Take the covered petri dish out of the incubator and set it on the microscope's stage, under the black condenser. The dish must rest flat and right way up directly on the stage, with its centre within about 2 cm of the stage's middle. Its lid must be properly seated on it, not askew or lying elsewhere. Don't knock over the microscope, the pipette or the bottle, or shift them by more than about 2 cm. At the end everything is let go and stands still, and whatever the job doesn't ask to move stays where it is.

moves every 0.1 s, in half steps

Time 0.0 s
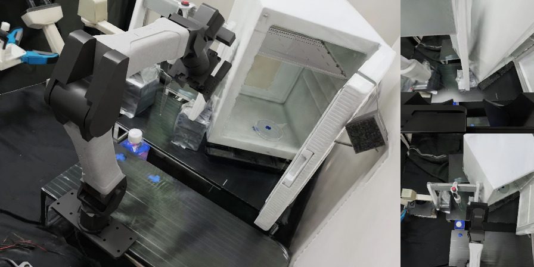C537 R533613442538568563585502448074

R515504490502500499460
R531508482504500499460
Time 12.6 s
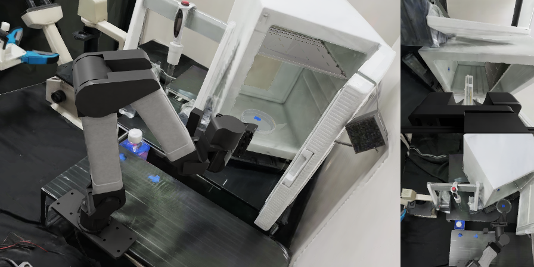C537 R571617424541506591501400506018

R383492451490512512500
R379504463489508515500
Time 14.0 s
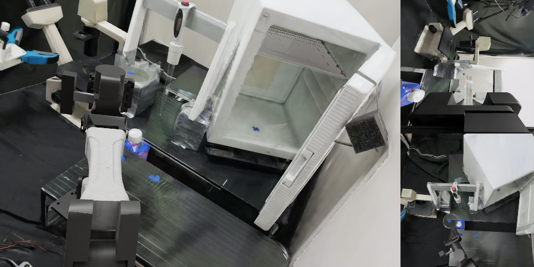C537 R488617441490519598496402519018

R400538558507504502500
R410526556515510505500
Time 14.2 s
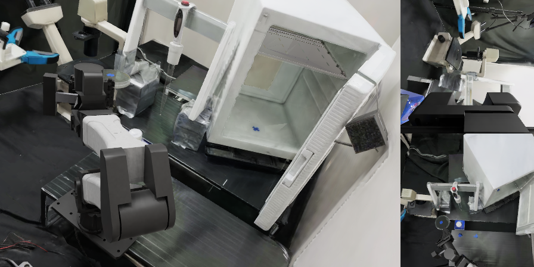C537 R476625447486525596492403524018

R426514554521518509500
R431508554522520513500
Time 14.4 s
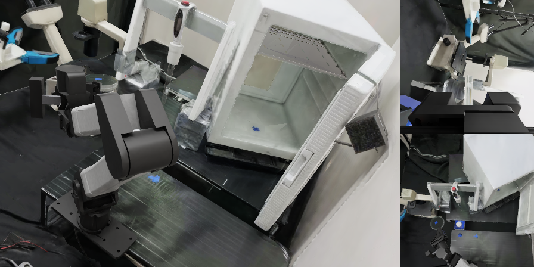C537 R469632451488529595488405527018

R430500563525522516500
R424494576525522520500
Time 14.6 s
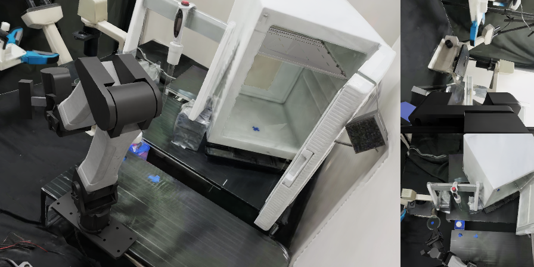C537 R462638456492529595487405528018

R426502597525524520500
R432514607521526520500
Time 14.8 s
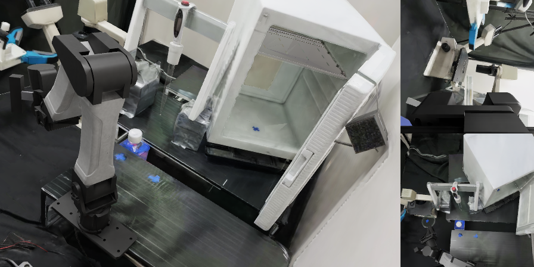C537 R454641464496526596490404526018

R452522610515528518500
R470524606512526515500
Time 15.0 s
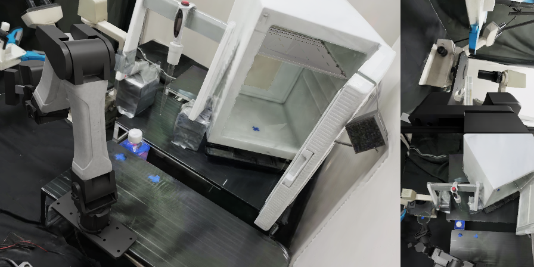C537 R448646473501524597494403524018

R491514587509522512500
R506512571505518509500
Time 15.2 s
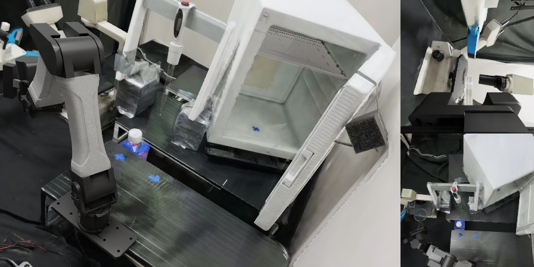C537 R446648481504522597497403522018

R518504540504514505500
R517500517501508502500
